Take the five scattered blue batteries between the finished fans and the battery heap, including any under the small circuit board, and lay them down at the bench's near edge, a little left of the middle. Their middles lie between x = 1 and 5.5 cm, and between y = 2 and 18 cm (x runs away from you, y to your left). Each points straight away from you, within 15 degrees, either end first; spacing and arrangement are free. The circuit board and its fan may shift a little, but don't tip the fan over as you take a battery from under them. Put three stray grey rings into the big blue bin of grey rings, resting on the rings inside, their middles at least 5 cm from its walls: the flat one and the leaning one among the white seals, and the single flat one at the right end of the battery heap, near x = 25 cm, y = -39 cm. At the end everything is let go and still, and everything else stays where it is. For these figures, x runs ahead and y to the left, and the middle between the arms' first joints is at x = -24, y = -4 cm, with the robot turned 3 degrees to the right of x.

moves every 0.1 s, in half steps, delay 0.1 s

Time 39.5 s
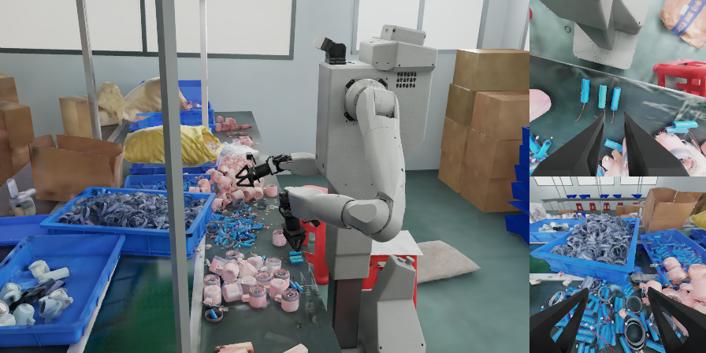C520 R467687748407536490489500599089e625677758 L528722652510599504536500407037e588652566

L447494526498480522500
L445494522495480524500
L448494521494480521500
L448494521494480521500
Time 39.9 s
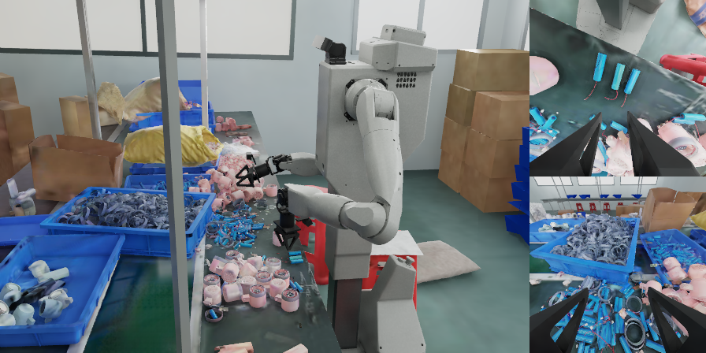C520 R467687748407536490489500599089e625677758 L518721656494600501548503412038e586656570

L445494522496480522500e477522526
L450496519496480522500e480518522
L452496513493480523500
L461500510493480523500
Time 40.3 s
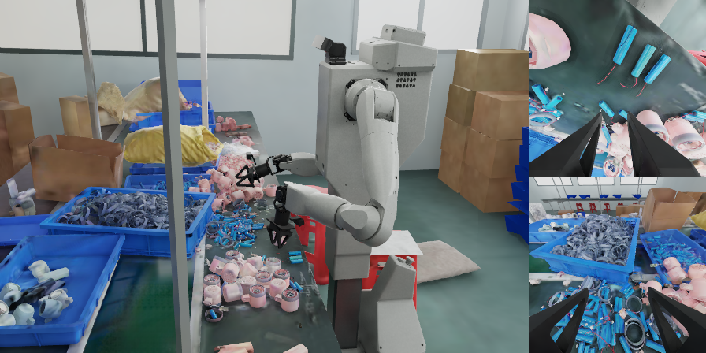C520 R467687748407536490489500599089e625677758 L508721658479598494559508420038e584660575

L471506511496480522500
L481512508497486514500
L487516507497492508500
L493510505
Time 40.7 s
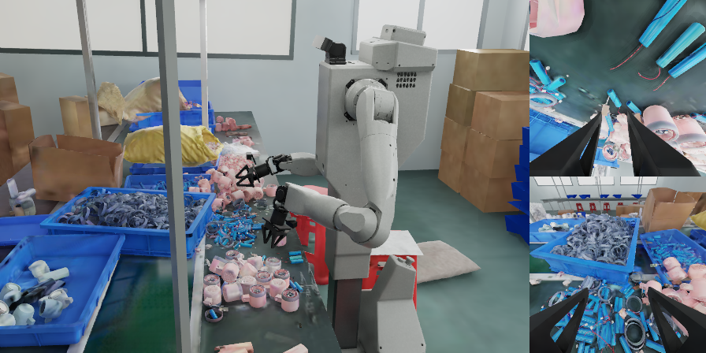C520 R467687748407536490489500599089e625677758 L503723659470595489566512426038e584663578

L492508503
L492510501
L492512499
L494512499
